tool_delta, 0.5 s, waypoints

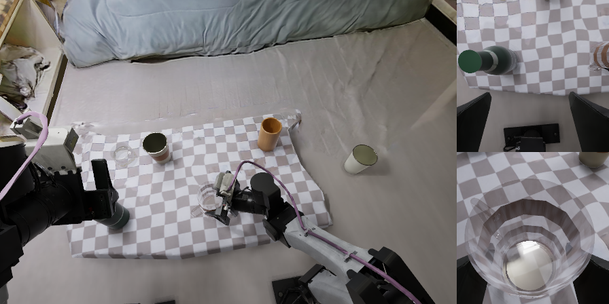R -50 681 215, -93 27 23, 23 -1 97, 78. L -270 440 148, -5 74 67, 100 0 7, 87. Camera 755, 0 87 49, 100 0 0

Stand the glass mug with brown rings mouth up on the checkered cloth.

R500498502501500501464 L500500500500500500501
